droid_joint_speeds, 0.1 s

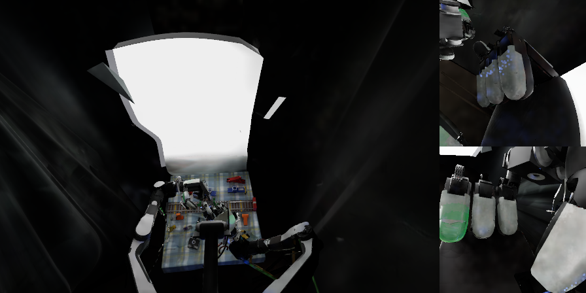R joints -46 -74 45 -2 91 -110, 384 26 221, 30 92 -27, -31 -18 -93, 56, tips 52 118 67, 60 39 74, 27 85 -6, 44 78 -15, 57 75 -29. L joints 27 -97 136 64 -88 -86, 420 52 224, -75 -44 49, 50 -87 0, 60, tips 36 -115 74, 40 -32 82, 19 -77 4, 34 -75 -9, 48 -74 -22. Camera -47 -45 1183, 64 0 -77, -3 -100 -3

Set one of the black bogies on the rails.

[0.00, 0.00, 0.00, 0.00, 0.00, 0.00, 0.58, 0.000, 0.000, 0.000, 0.000, 0.000, 0.000, 0.000, 0.000, 0.000, 0.000, 0.000, 0.000, 0.000, 0.000, 0.000, -0.03, -0.25, 0.53, 0.01, -0.24, -0.14, 0.31, 0.000, 0.000, 0.000, 0.000, 0.000, 0.000, 0.000, 0.000, 0.000, 0.000, 0.000, 0.000, 0.000, 0.000, 0.000]
